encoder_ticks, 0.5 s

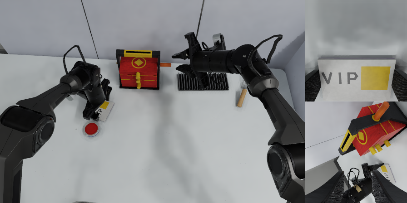R joints 10 112 -95 51 47 29, 492 -93 237, 44 68 -59, -51 -35 -79, 33. L joints -17 134 -102 0 61 -87, 440 178 12, 0 0 -100, 95 -30 0, 83. Camera 11 -37 827, 50 2 -87, 5 -100 0
2163,3325,964,2629,2585,2380,33,1857,3577,888,2046,2744,1058,83

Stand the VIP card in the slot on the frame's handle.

2166,3328,959,2612,2586,2386,34,1857,3577,888,2046,2744,1058,43
